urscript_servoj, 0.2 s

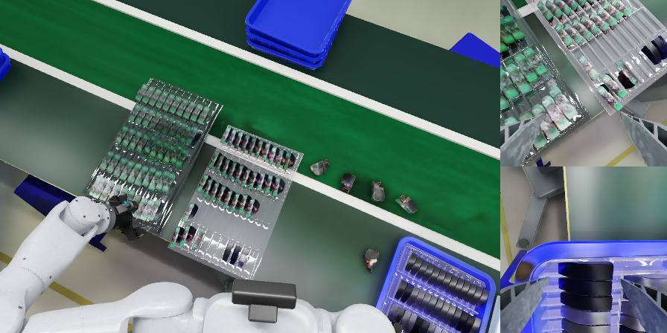R joints -12 67 -52 -130 -29 5 33, -36 -398 65, 13 -6 -99, 91 -40 14, 73. L joints 67 30 -30 -118 -58 9 -37, 255 377 205, 26 -33 -91, -79 -62 0, 82. Camera 65 31 1258, 35 2 -94, 9 -100 1
servoj([-0.2031, 1.1618, -0.9026, -2.2724, -0.5040, 0.0910, 0.5765]) # right
rq_move(29) # right
servoj([1.1748, 0.5243, -0.5255, -2.0520, -1.0199, 0.1539, -0.6395]) # left
rq_move(2) # left

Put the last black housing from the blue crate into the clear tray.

servoj([-0.1663, 1.1399, -0.9374, -2.2465, -0.5184, 0.1105, 0.5690]) # right
rq_move(34) # right
rq_move(0) # left
